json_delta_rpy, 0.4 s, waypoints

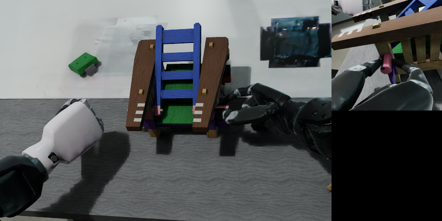R 464 -71 75, -11 96 -26, 96 3 -27, 15, tips 3 92 172, 5 132 183, -7 91 119, -28 92 121, -46 95 119. L 431 187 72, 67 41 -62, 52 -85 0, 12, tips 14 108 162, 16 147 169, 22 103 108, 41 105 108, 58 110 105. Camera -27 -184 720, 58 25 -77, 16 -97 -19

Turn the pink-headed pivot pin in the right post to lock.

{"right": {"position": {"x": -1.1, "y": -4.0, "z": -1.9}, "rotation": {"roll": 0.8, "pitch": -15.3, "yaw": -1.0}, "grip": 0.12, "thumb": {"thumb_x": 0.0, "thumb_y": -0.1, "thumb_z": 0.0}, "index": {"index_x": 0.0, "index_y": 0.1, "index_z": 0.0}, "middle": {"middle_x": 0.0, "middle_y": 0.0, "middle_z": -0.1}}, "left": {"position": {"x": -12.5, "y": -23.6, "z": 23.6}, "rotation": {"roll": 8.7, "pitch": -5.0, "yaw": -14.4}, "grip": 0.00, "thumb": {"thumb_x": 0.0, "thumb_y": -0.2, "thumb_z": 0.1}}}
